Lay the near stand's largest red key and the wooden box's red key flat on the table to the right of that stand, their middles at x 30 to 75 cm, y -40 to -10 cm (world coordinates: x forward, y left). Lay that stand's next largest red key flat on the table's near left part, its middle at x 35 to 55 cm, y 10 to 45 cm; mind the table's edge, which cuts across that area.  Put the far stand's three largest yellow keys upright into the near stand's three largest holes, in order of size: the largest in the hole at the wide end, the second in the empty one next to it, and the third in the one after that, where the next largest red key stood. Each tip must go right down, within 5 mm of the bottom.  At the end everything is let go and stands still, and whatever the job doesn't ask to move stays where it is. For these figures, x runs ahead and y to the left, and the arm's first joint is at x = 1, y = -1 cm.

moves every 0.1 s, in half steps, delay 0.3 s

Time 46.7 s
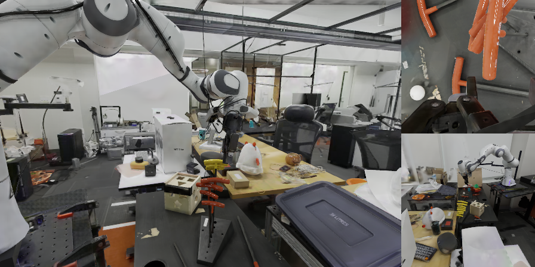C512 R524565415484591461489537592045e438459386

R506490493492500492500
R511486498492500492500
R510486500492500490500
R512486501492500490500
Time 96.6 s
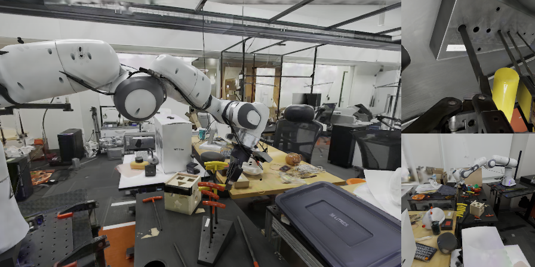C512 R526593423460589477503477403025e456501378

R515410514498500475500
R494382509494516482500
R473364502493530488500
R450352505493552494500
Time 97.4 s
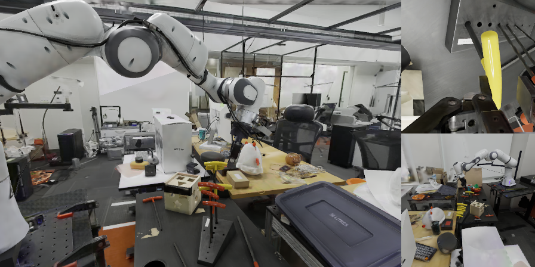C512 R527570428469594484483478404025e453474374

R391386545498600489506
R392406551499600485509
R393420553502600484500
R397436556502600482507
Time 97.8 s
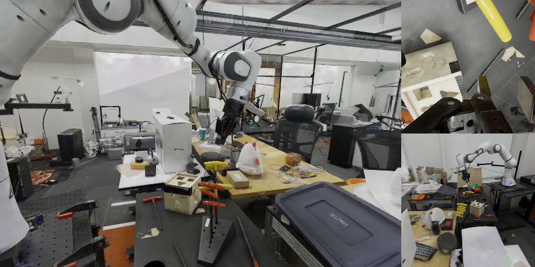C512 R519551433467595498446480418027e447454368

R400446559505600481500
R407458565507598479507
R410464571509598479500
R418476578511598480507
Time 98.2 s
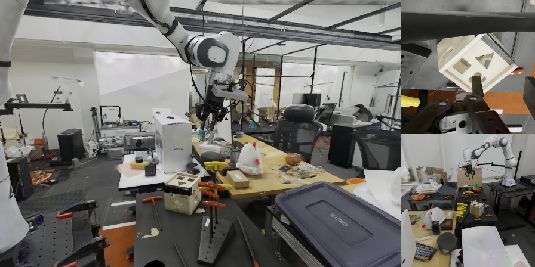C512 R506538441477596515411486457036e431436362

R425484583513598478500
R439498585511590480507
R458502568508566485500
R470508569509560486500
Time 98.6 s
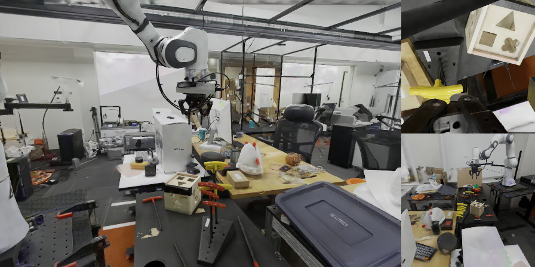C512 R495533451498597525400496508043e415425360

R484504562509546490500
R492514570507550489500
R494518572506544491500
R494530587509550490500
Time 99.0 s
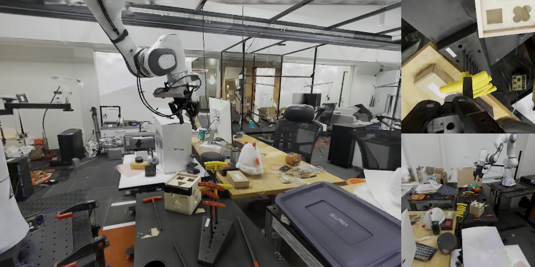C512 R486535460518595527414502552050e408423361

R496534589509542490500
R504554606509552490500
R514548600506542491500
R523570622507556489500
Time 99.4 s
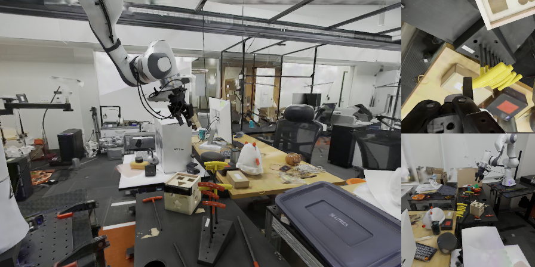C512 R484538464528593523431503573050e407424364

R539596634505562489500
R551622645503568488500
R562638650500562490500
R573646646498554489500
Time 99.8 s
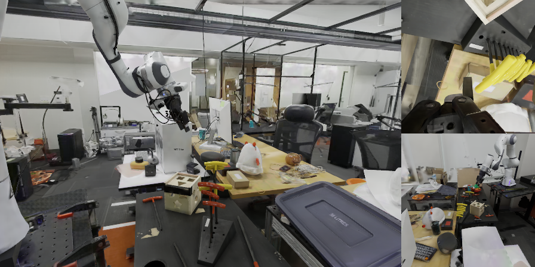C512 R483544471535592520450500587050e409428372

R576636633496542489500
R574626622496534489500
R563604609496526491500
R551588600498520491500
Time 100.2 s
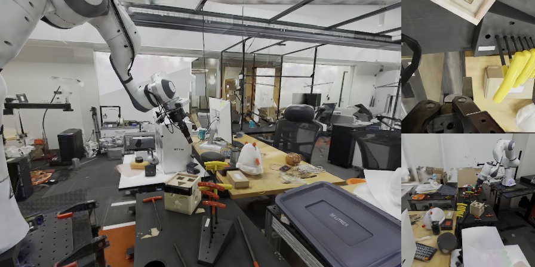C512 R489564485540591507485499599050e414444392

R535568588498516491500
R524552575497512493500
R510534562497506493500
R500522551497504495500
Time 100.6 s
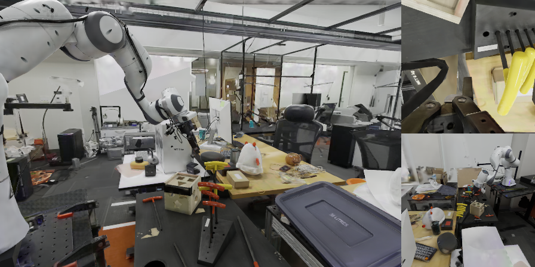C512 R498579494542591501499500600050e419463404

R494514542497502495500
R492510535497500495500
R490508533495500495500
R489510530495500495500
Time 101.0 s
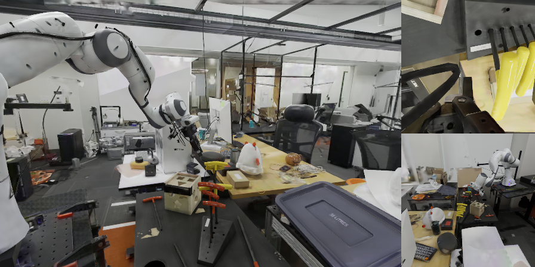C512 R501583499543590499503499600050e421471407

R492506533
R499498533
R510486529
R516476520
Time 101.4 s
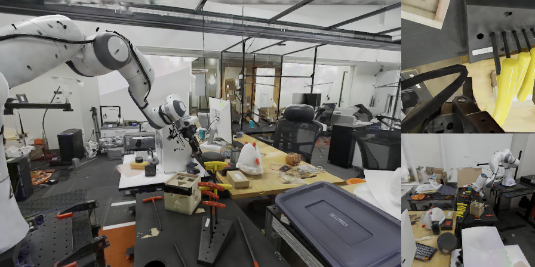C512 R500585499543590497504502600050e420474408

R516476510
R510484502
R502494499
R497500495
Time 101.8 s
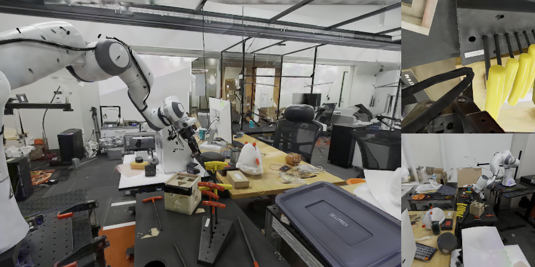C512 R499586503545589497503502600050e419477410

R497500495
R497500495
R495502495
R495502497
R493502496
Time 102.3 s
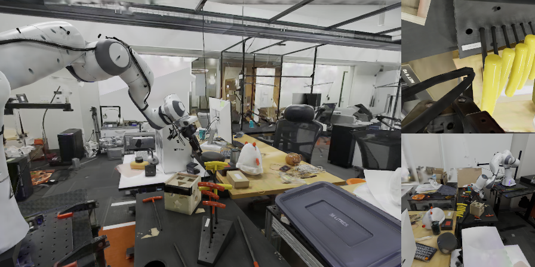C512 R501584503546589497504501600050e419477410

R493502496
R495500497
R497498497
R498496500
R498494500
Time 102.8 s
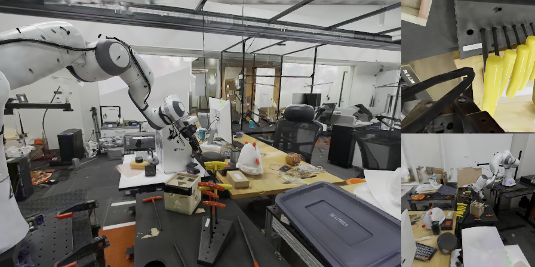C512 R501585503546589497503501600050e419477410

R498494500
R498496500
hold
hold
hold
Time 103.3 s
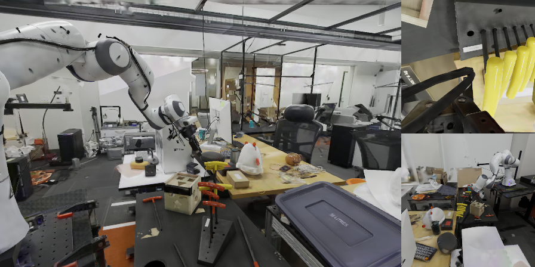C512 R501584503546589497503501600050e419477410

hold
hold
R510514502
R516526504504500501500
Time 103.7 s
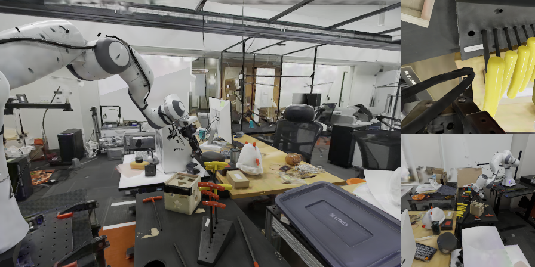C512 R500584503545589497503501600050e420476409

R528548504
R537566507
R540576511
R541578518
R535566525
R531554528
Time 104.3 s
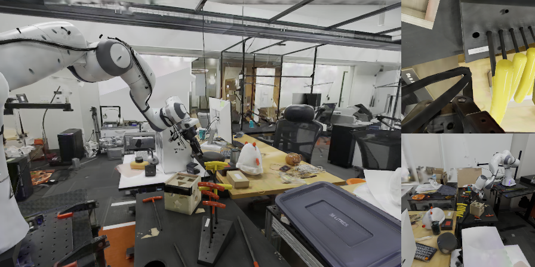C512 R503588500545589497504501600050e421479409

R522536530
R516522528
R511514525
R507512522
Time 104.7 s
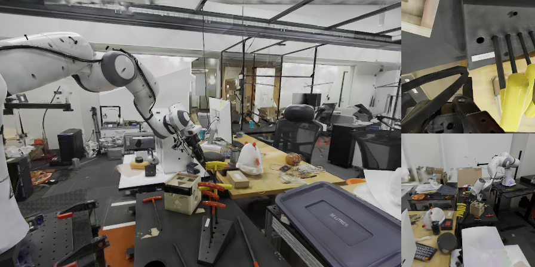C512 R507596500545589496505501600050e423486410

R506512520501498502460
R506514518501498502460
R506512518501498502460
R509502516502500500463
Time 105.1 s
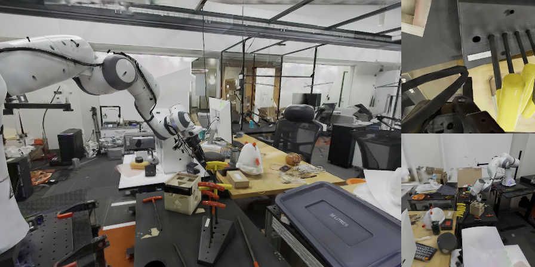C512 R507597501545589497505501600049e424489410

R509492516502500499472
R505484513502500499481
R504484511502500499482
R502486509502500499482
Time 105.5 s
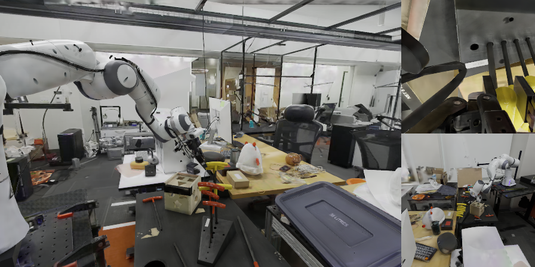C512 R508601501544590498503501600019e424492410

R501488504
R500492502
R498496500
R499496498
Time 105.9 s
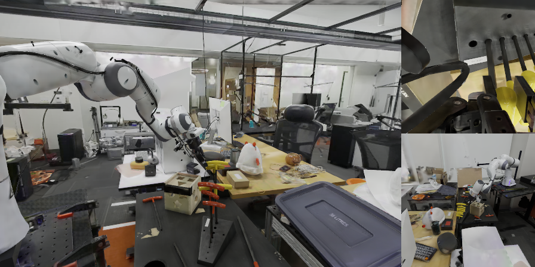C512 R508600503545590498504500600019e424493410

R499496498
R499496498
R499496498
R499496498
R499496498
R499496498
R497498497
R497498497
R497500497
R497502497
R497502497
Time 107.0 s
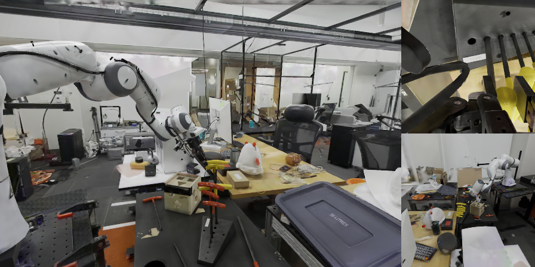C512 R509599503545589499504499600019e424493410

R499502498
hold
hold
hold
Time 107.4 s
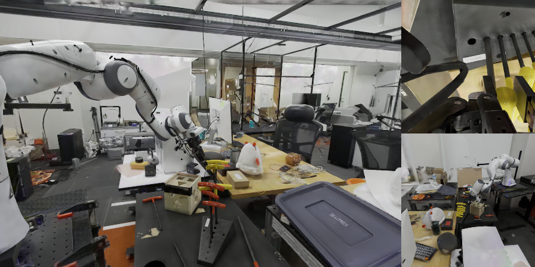C512 R508599503545589499504499600019e424492410

R499484496
R496466493
R496434491
R496408491
R503384476498496500490
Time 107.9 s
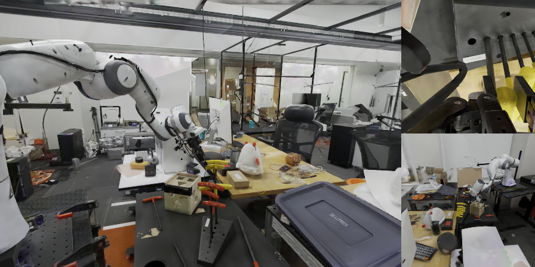C512 R508598503545590499503499600019e424492410

R509370461496490501490
R514356440494482501490
R518348424493478503490
R521344408493472503490
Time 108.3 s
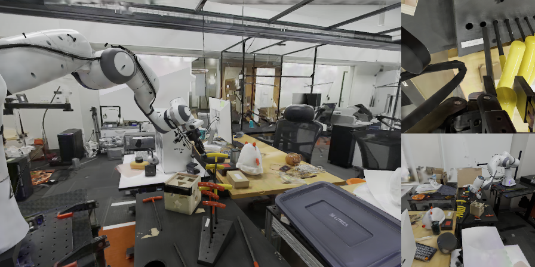C512 R508586503545589501503498600019e423481408

R523346401493466503490
R523354392493458504490
R520362388492450506490
R522374380490442508490
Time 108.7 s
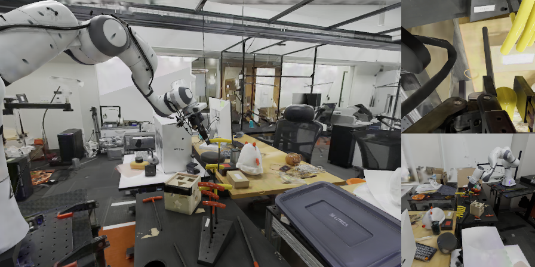C512 R512564495545589503493500600019e422462401

R525382374492438508490
R529398365492430508490
R534408360492424508490
R536432363494420509490
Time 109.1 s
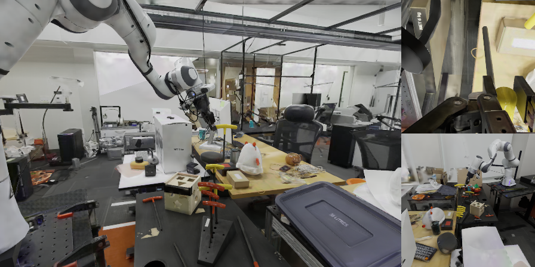C512 R518543479542591508470505595019e422444386

R527454402496438507490
R529466408499438506490
R519478445499452504490
R526486434501444506490
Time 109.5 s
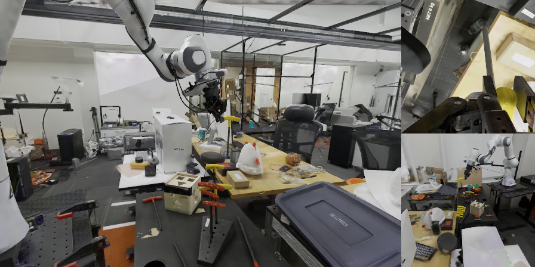C512 R523531457532593517439507579019e422433369

R523488454501456504490
R533488428501444506490
R542496409500432508490
R548504392502420511490
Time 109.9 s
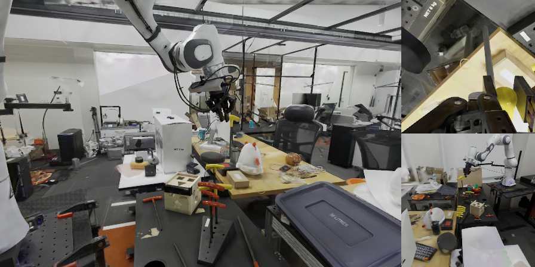C512 R525529446525594522422506562019e422430361

R555514387506414510490
R561522397510410509490
R563538414515410508490
R566550427519410508490
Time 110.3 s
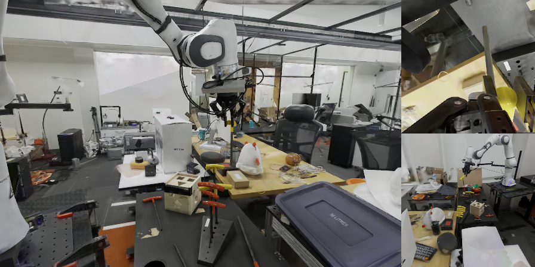C512 R528533428511596526405503530019e425430355

R567564440521410507490
R570570446523410507490
R570578457526410504490
R569584460524410502490
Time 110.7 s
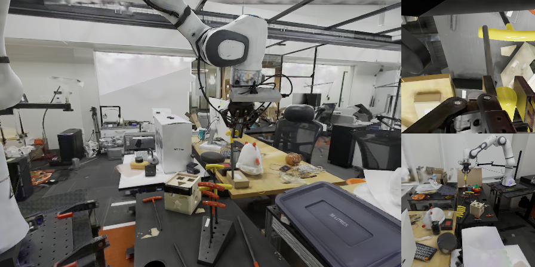C512 R531538411496596527400499490019e431432348

R564590474523412499490
R559594485523414499490
R550590507521422499490
R544584524519430498490
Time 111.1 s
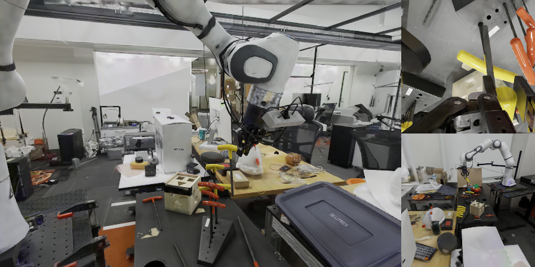C512 R535553400478593528419498442019e445445344

R537572537516442500490
R530560546515450499490
R529544542511462498490
R531532534509472498490
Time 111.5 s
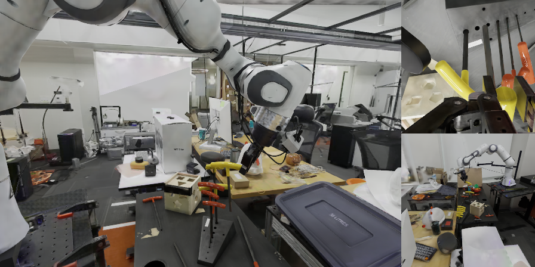C512 R536566399468592524444502417019e454457343

R533516518508484500490
R534504504506492499490
R534498494506496501490
R533496489506498501490
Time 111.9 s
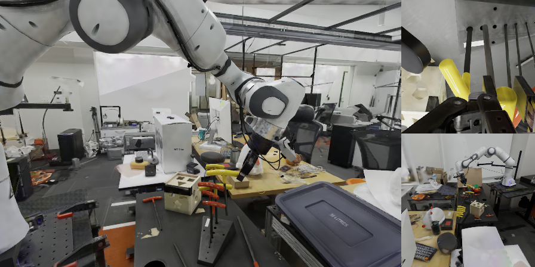C512 R534575407463591519465506406019e459467348

R533498491
R530500493
R532500495
R533494497505502497490
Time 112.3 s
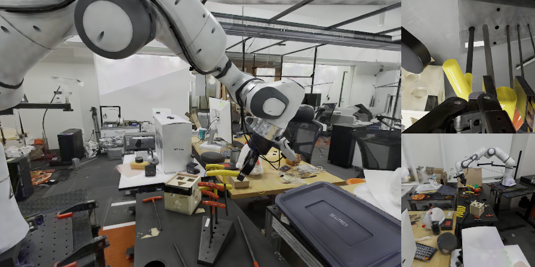C512 R535576408462591518468506406019e459469349

R535486498505502495490
R531478499503502495490
R521478499
R510484500
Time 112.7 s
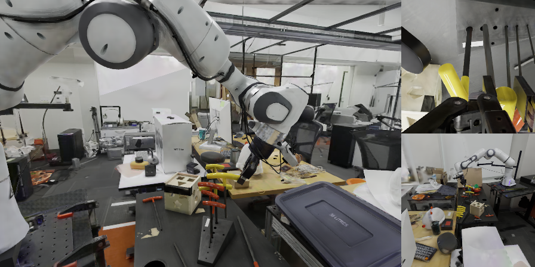C512 R536578407460590519469506405019e461473349

R500494502
R494500501
R494502499
R494502499
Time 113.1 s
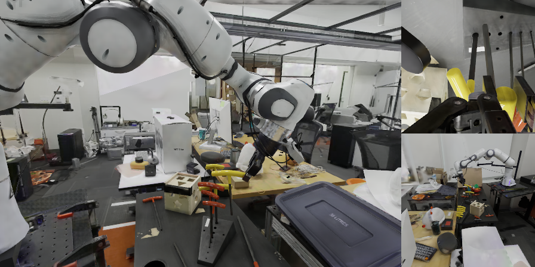C512 R540575407462590521468509406019e461474349

R494502499
R494502499
R494502499
R496500499
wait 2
R501498496
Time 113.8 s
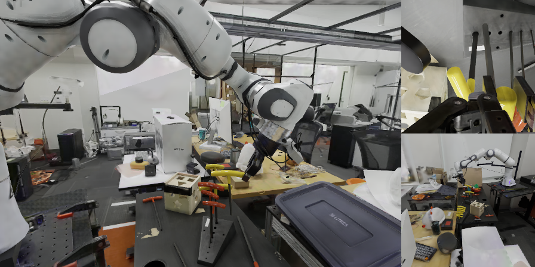C512 R539576407462590521468509406019e461474349

R501498496
R512508501498506501490
R524518503495512505490
R516532512495508505490
R505542522497504505490
R483550527497492505490
R469550528499484504490
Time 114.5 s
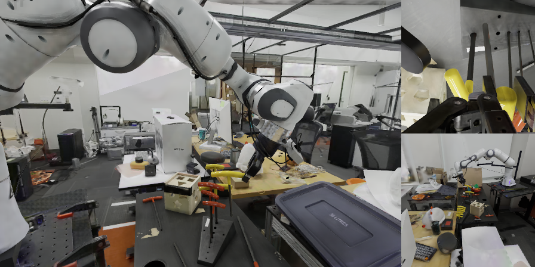C512 R539576407462590520467507406019e461474349

R466542523500478502490
R465532519500474500490
R468528513502476500490
R471524512502478499490
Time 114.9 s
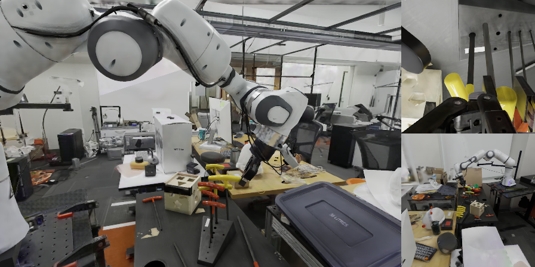C512 R536582410459590516471504404019e462477352

R475526509504484499490
R478526507504490499490
R484518507504494499490
R493510504
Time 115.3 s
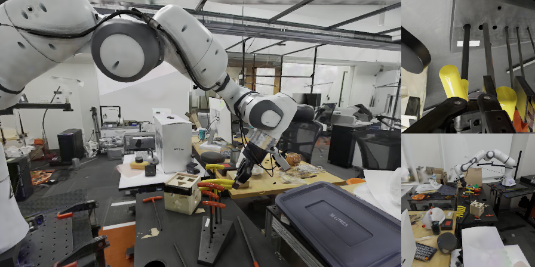C512 R530586412457590510482503402019e461478354

R499502504
R501498502
R501498502
R501498502
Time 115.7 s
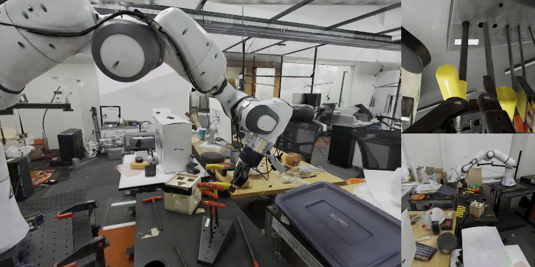C512 R528589412457590509485503401019e461477355

hold
hold
hold
R499500504
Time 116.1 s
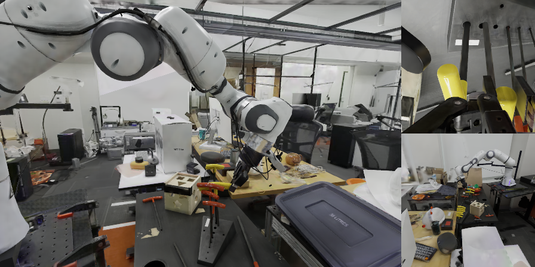C512 R528588412457590510485504401019e461477354

R499502504
R499504506
R499506504
R499506504
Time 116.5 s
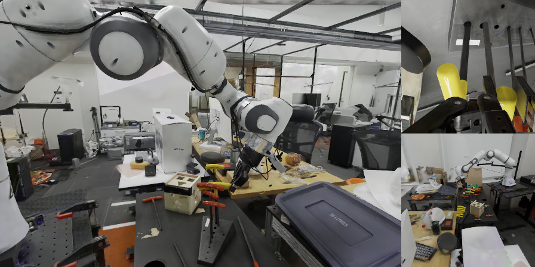C512 R528588412457590510486505401019e461477354

R500508502
R500508502
R500508502e504512491
R501508504e506514491
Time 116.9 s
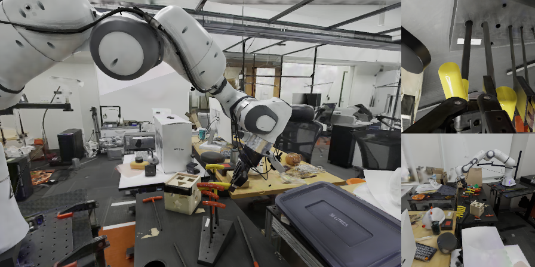C512 R528588413457590511486505401019e461477354

R501510506
R503514507
R502518509498506501490
R504518509498506501490
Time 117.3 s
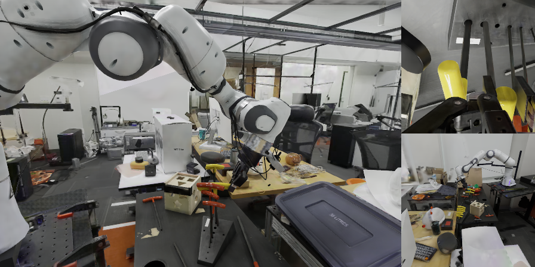C512 R527588413458590510488505401019e461476353

R506518512498506501490
R506520512498506501490
R506520512498506501490
R508518510498508501490
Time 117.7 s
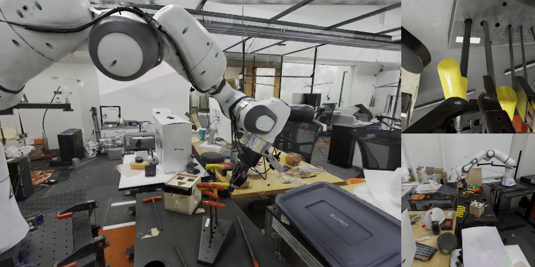C512 R527589413457590510488505401019e461476352

R508516510498508501490
R510516510496508501490
R510514510498506501490
R510514510498506501490e508528502
